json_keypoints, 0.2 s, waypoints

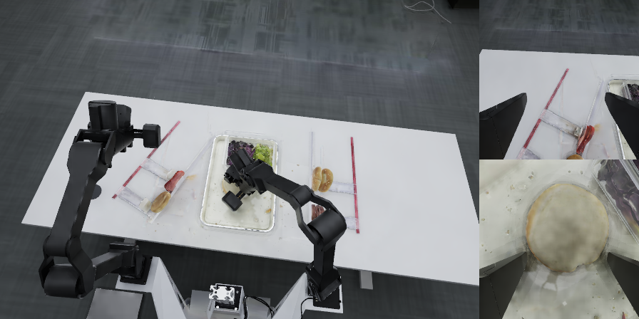R 296 -27 28, 19 22 -96, 81 -59 2, 86. L 349 294 298, 74 1 -67, 2 -100 1, 86. Camera -91 -36 999, 46 3 -89, 9 -100 2
{"right": {"points": [274.1, -53.5, 143.2, 253.8, 4.5, 27.4, 339.1, -57.8, 29.4]}, "left": {"points": [259.4, 293.5, 378.0, 349.4, 241.2, 298.2, 347.7, 347.1, 297.2]}}

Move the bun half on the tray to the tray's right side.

{"right": {"points": [273.2, -53.2, 137.5, 253.1, 5.0, 21.7, 338.2, -57.5, 23.7]}}
